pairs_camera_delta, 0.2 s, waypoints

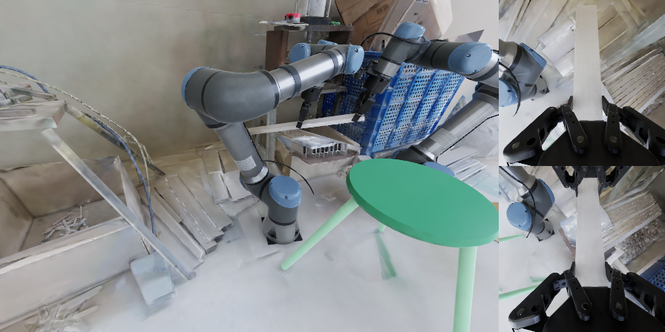R 426 -199 824, -28 75 60, 31 -52 80, 60. L 226 -190 911, -19 79 58, 31 -51 80, 59. Camera 667, 0 -84 -54

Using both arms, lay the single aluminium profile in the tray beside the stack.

R: position x=+15 y=-1 z=+4 rotation rx=-0.1 ry=-0.1 rz=+0.4 grip=-40 | L: position x=+16 y=-2 z=+5 rotation rx=+0.0 ry=+0.0 rz=-0.1 grip=-40
